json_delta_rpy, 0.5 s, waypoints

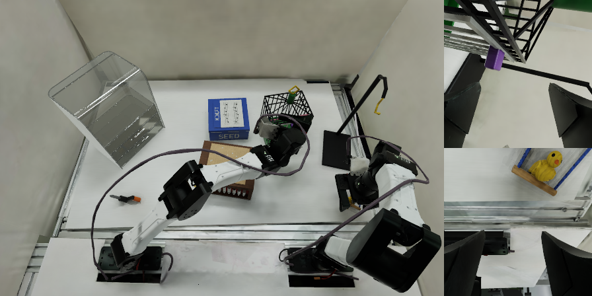R 152 -415 97, 4 -2 -100, 2 -100 2, 71. L 404 -270 179, 87 -40 -28, 26 -11 96, 87. Camera -80 2 882, 50 1 -87, 1 -100 -1

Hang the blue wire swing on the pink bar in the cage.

{"right": {"position": {"x": 13.9, "y": -22.2, "z": -0.4}, "rotation": {"roll": 2.1, "pitch": -3.4, "yaw": 22.6}, "grip": 0.79}, "left": {"rotation": {"roll": -0.1, "pitch": -0.1, "yaw": 0.1}}}
